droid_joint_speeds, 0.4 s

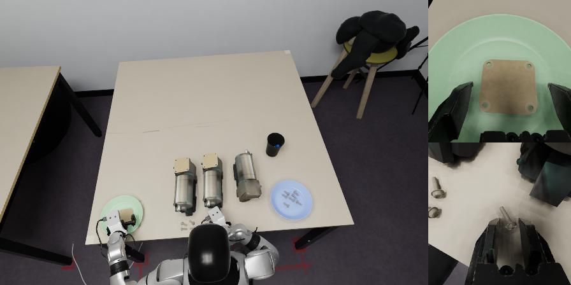R joints -23 -22 39 -36 78 61 -66, 217 -6 16, 59 30 -75, 45 -89 0, 20. L joints 16 59 33 -2 -55 41 -10, 254 386 37, 77 13 -63, 17 -98 1, 81. Camera -86 -8 1174, 52 -2 -85, -7 -100 -2

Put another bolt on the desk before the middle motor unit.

[0.00, -0.01, 0.00, -0.01, 0.00, 0.00, 0.01, 0.77, 0.00, 0.00, 0.00, 0.00, 0.00, 0.00, 0.00, 0.00]
